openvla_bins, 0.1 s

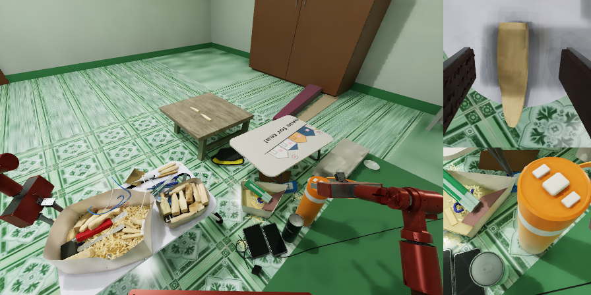R 405 148 746, -1 10 100, 100 0 1, 94. L -647 279 763, 18 71 68, 18 65 -74, 52. Base. Camera 737, 1 -77 -64

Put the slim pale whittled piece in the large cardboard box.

128 128 128 128 128 128 255 127 129 128 128 128 128 136 128 128 128
